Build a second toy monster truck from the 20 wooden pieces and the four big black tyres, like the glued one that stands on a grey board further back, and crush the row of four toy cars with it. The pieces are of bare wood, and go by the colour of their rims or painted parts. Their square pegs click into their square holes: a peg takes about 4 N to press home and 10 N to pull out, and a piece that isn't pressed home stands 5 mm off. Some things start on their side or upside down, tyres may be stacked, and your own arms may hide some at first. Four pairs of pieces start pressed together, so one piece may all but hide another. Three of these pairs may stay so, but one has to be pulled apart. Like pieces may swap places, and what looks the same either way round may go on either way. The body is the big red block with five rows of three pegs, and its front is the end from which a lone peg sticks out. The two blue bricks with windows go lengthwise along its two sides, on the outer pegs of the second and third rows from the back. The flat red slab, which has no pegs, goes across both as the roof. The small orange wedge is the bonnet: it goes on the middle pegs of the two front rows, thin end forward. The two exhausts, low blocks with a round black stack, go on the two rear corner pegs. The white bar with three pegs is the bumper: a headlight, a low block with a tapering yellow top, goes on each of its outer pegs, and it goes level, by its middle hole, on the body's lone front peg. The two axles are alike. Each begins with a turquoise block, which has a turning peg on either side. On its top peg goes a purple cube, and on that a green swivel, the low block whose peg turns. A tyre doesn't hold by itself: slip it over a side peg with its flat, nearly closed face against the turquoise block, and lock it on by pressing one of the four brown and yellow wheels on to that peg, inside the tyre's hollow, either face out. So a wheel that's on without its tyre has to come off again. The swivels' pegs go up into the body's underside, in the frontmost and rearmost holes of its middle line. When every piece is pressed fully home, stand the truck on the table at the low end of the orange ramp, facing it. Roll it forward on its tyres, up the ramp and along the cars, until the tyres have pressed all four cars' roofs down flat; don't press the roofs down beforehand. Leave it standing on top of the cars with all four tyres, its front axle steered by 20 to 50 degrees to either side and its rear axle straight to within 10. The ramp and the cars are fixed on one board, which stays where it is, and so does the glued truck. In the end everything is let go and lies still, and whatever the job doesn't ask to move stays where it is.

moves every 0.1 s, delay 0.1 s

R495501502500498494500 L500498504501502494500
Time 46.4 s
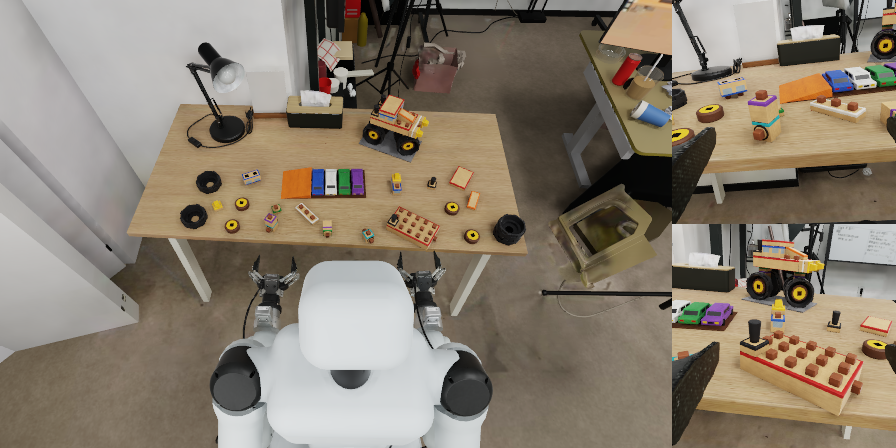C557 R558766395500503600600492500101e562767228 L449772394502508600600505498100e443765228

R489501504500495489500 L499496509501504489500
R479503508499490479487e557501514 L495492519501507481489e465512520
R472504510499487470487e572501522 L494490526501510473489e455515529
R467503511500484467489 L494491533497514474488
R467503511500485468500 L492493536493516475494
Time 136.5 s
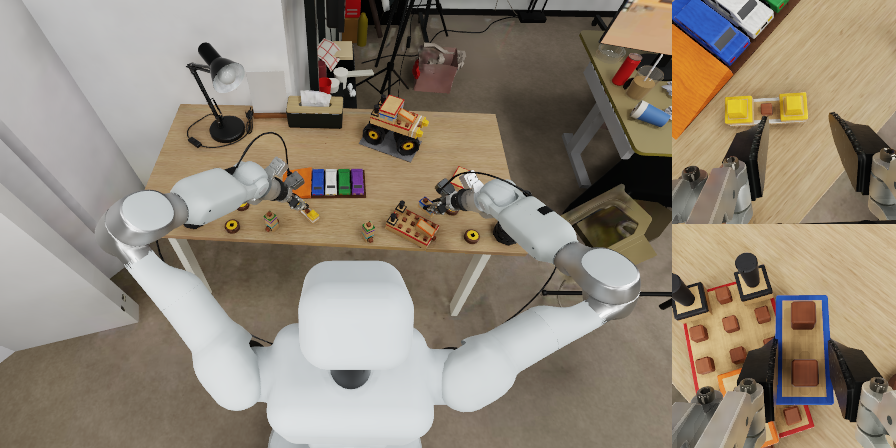C557 R572773437460580544574500567031e632684323 L469766436537586535568500427038e401654342

R490495450500481502490
R490502455501482502490
R494503473500490501490
R497499493
R498496501
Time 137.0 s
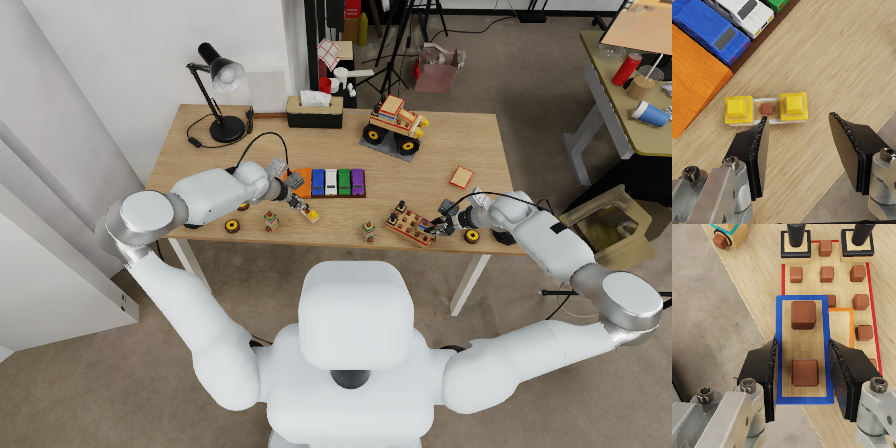C557 R569772417448580532554502584031e637685311 L469766436537586535568500427038e401654342

R498497501
R498497501
R498497501
R498498500
R499498500
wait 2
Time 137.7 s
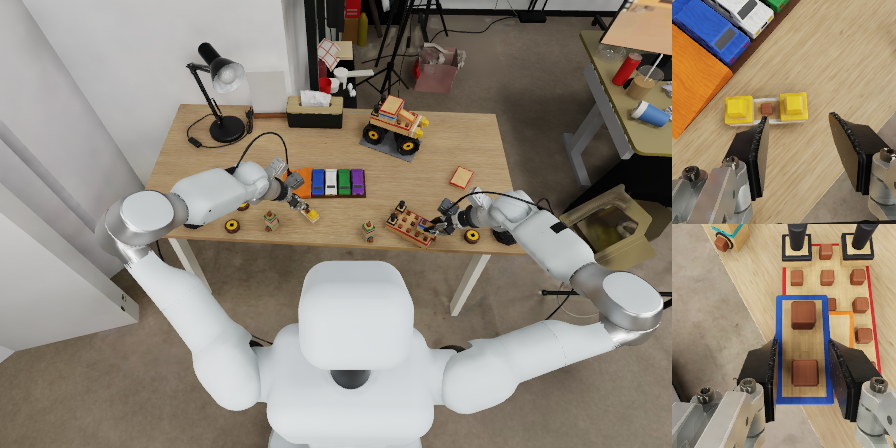C557 R568772417448579532554501584031e637685312 L469766436537586535568500427038e401654342

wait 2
R496503503
R491505505
R483510509
R478514512
R475516513
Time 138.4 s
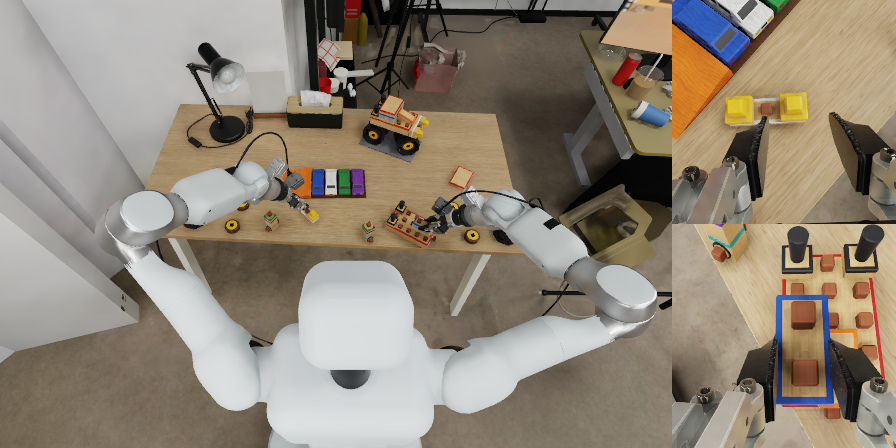C557 R563774420448579532554501584031e635684316 L469766436537586535568500427038e401654342

R475517514
R480516513
R485516511
R494510507
R499504502
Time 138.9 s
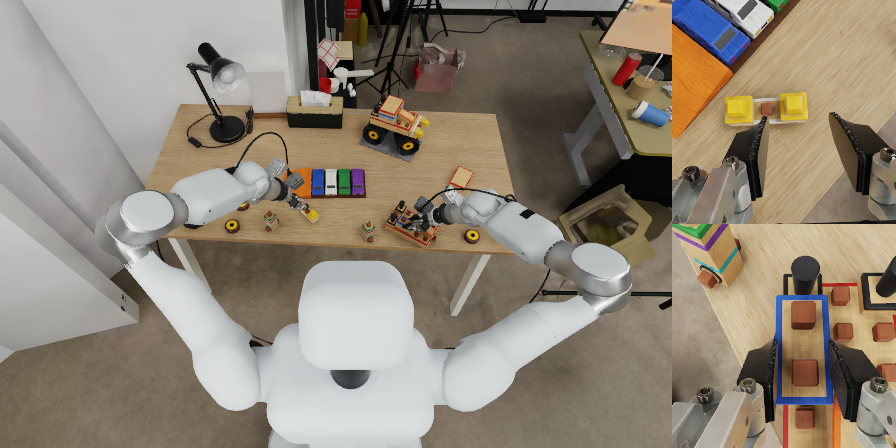C557 R553781426448579532553501585031e630684328 L469766436537586535568500427038e401654342

R501500502
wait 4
R501502501500500499490
R501503501
R501504500
R501505500
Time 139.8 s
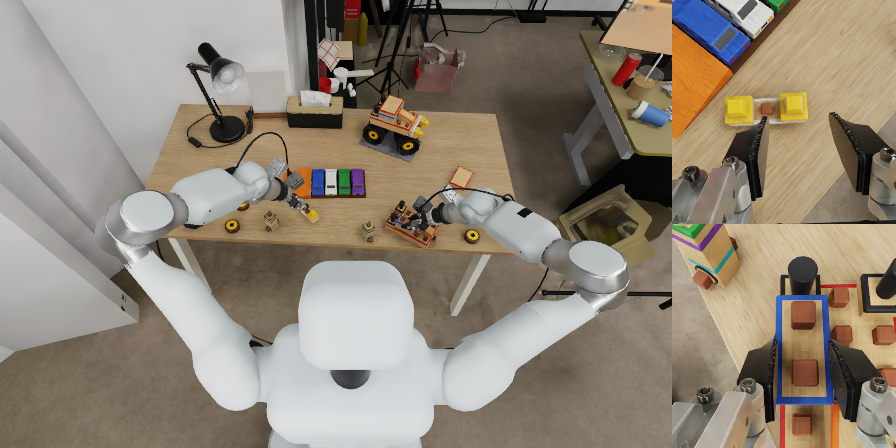C557 R553782427448580532554501584031e629684329 L469766436537586535568500427038e401654342

R501505500
R501505500
R501506500
R500507500
R501507500
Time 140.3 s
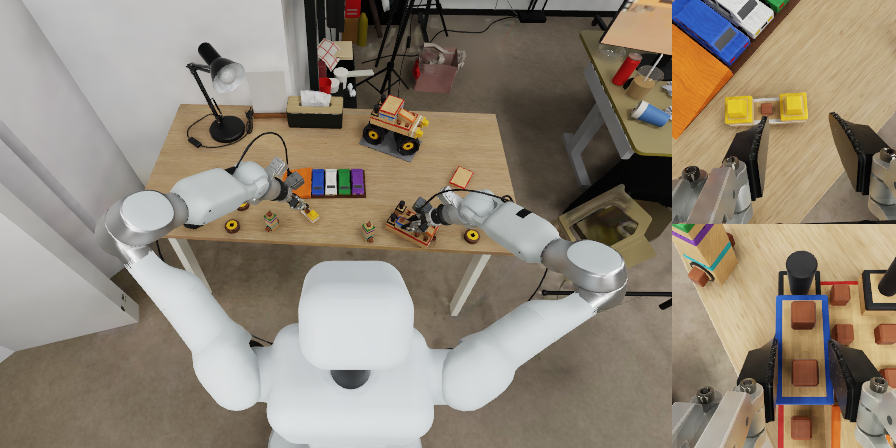C557 R553784428448580532554501584031e629685330 L469766436537586535568500427038e401654342

R501507499499500499490
R502508497
R502510496
R503511496
R503512495498500498490
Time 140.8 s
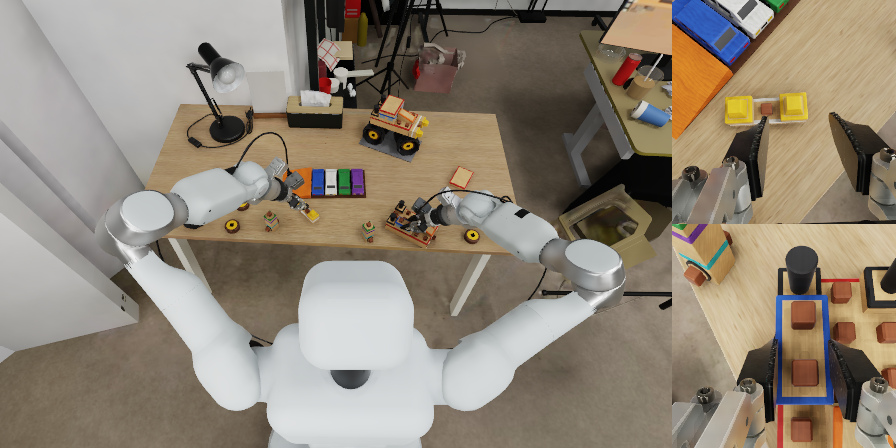C557 R552785428448579532554501584031e629685330 L469766436537586535568500427038e401654342

R504512494497500498490
R504513493497500498490
R505515492497500498490
R500500500500500500490
hold
R501502499
R501502499
R501502499500500500517
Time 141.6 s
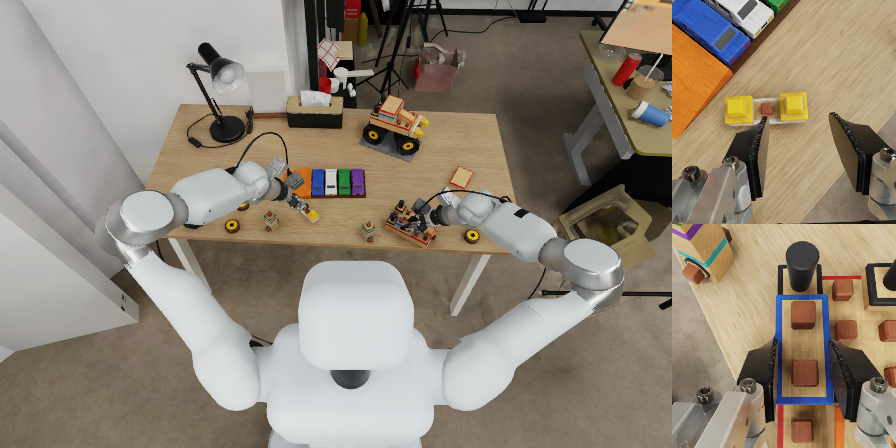C557 R552785428448580532553501585031e628685331 L469766436537586535568500427038e401654342

R501502499500500500517
R501502499500500500513
R500500500500500500505
hold
hold
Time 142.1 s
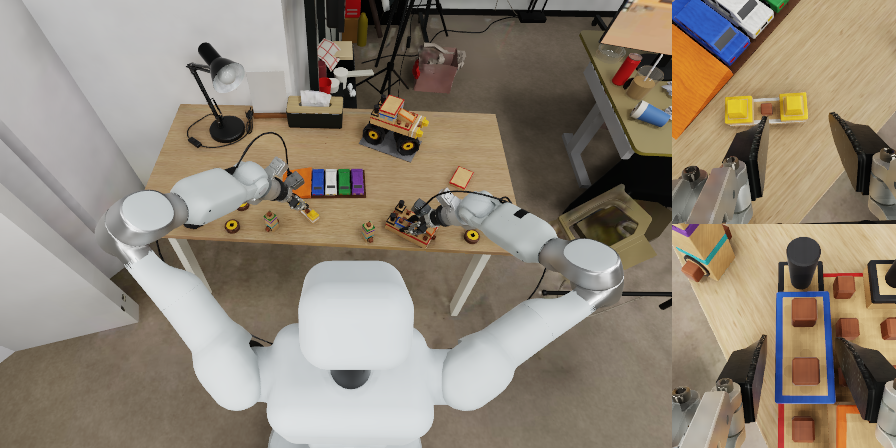C557 R552786428448580532553501585047e629685330 L469766436537586535568500427038e400655342

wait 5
R506489496 L492502507500495500508
R512479492 L484504514501489500508
R515465492 L468508526502479500514
R514458492 L457512534502471499510
R512452494 L457513533502472499515
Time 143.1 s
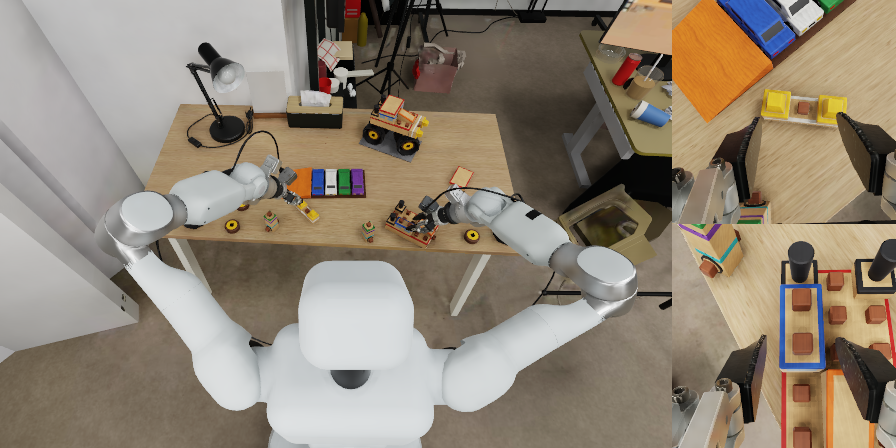C557 R557776425449580531553502585047e631683324 L460768445528585545583501444050e400656343

R511452494 L464510531503475499511
R505470497 L461510535503472499512
R501489500 L455511539503469500507
L460510536503473500514
L467509531503477499511
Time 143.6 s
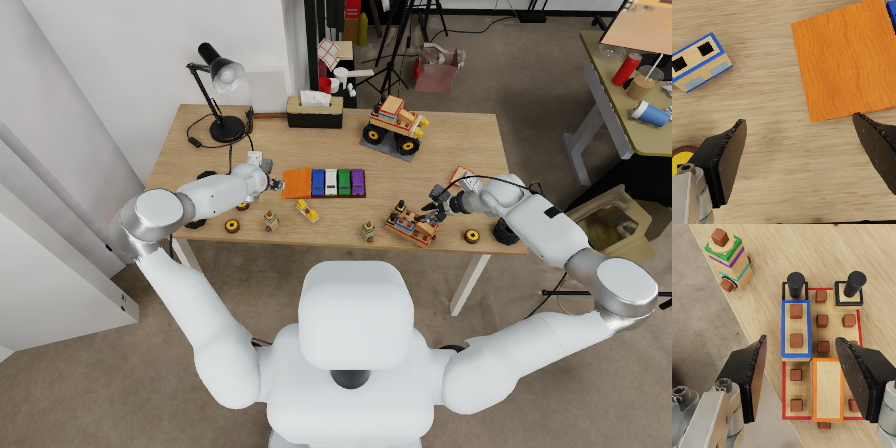C557 R561762423448580532553501585047e634680317 L437773462501582557600502495069e402663349

L469508528503478499511e502527516
L469508528502479500506e501533516
Re497492502 L472508527502480498509
Re496490502 L473507527503480499507
L484504516502488500505e504521510
